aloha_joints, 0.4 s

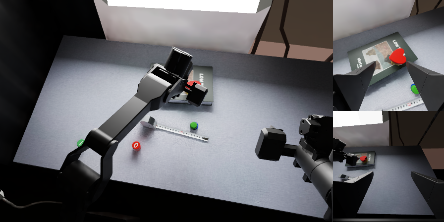R joints 0 70 73 -44 0 0, 354 -249 283, 75 0 -66, 0 -100 -1, 86. L joints -24 131 113 -32 -1 -1, 551 13 118, 60 -24 -76, -38 -93 -1, 68. Camera 149 6 745, 42 7 -90, 16 -99 0
[-0.411, 2.288, 1.972, -0.552, -0.022, -0.018, 0.79, 0.002, 1.229, 1.275, -0.763, -0.001, 0.005, 1.00]

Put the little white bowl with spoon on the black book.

[-0.304, 2.086, 1.639, -0.448, -0.017, -0.012, 0.80, 0.002, 1.229, 1.275, -0.763, -0.001, 0.005, 1.00]
